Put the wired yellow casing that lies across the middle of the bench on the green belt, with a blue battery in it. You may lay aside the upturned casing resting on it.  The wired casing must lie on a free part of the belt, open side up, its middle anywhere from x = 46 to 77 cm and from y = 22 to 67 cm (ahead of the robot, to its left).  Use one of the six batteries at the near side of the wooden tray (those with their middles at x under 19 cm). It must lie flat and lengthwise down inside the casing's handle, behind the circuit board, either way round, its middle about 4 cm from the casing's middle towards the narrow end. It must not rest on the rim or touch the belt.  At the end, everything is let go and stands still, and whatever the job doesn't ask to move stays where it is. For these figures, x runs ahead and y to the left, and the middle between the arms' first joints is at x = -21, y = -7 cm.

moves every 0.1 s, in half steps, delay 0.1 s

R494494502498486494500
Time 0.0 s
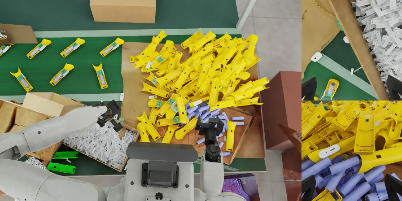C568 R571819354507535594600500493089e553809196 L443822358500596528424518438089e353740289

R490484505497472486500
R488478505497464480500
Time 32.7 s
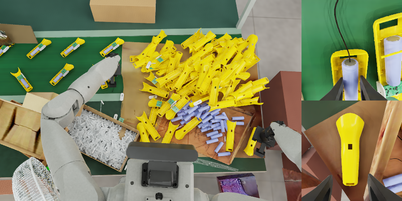C568 R634828323501600500411500546045e661717234 L436848427479597509403480488021e402755333

L511432515
L512424501
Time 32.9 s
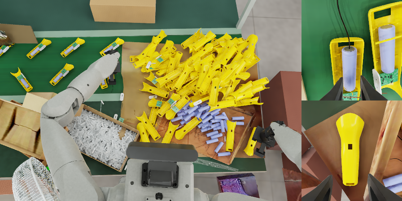C568 R634828323501600500411500546045e661717234 L436843429479597509403480488021e402753333

L516436495
L500452496
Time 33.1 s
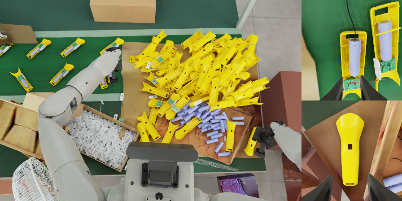C568 R634828323501600500411500546045e661717234 L440837429480598509402481489021e400751334

L494474500
L494490500
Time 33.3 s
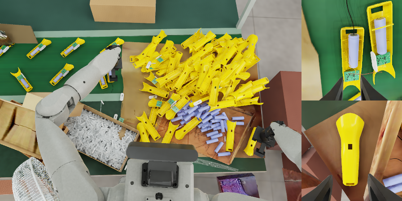C568 R634828323501600500411500546045e661717234 L440832429480597509403481488021e398749334

hold
hold
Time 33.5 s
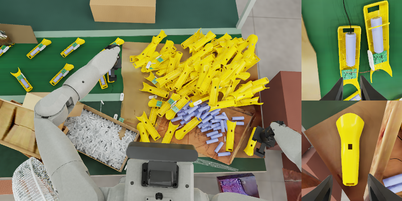C568 R634828323501600500411500546045e661717234 L439832429480597510403481488021e398749333

hold
hold
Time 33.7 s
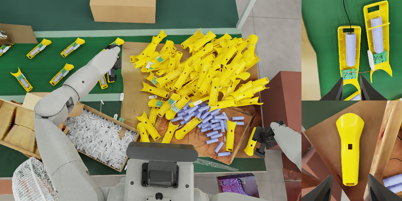C568 R634828323501600500411500546045e661717234 L439832429480597510403481488021e398749333

hold
hold
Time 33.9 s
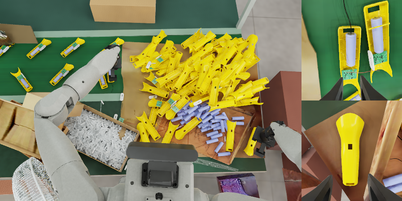C568 R634828323501600500411500546045e661717234 L439832429480597509403481488021e398749333

hold
hold
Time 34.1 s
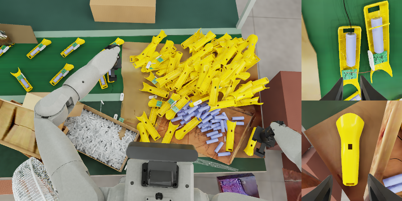C568 R634828323501600500411500546045e661717234 L439832429480597509403481488021e398749333

hold
hold
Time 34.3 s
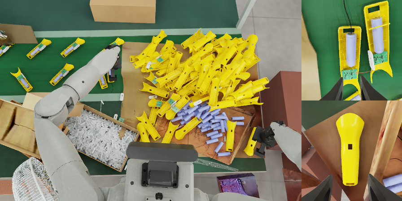C568 R634828323501600500411500546045e661717234 L439832429480597509403481488021e398749333

hold
hold
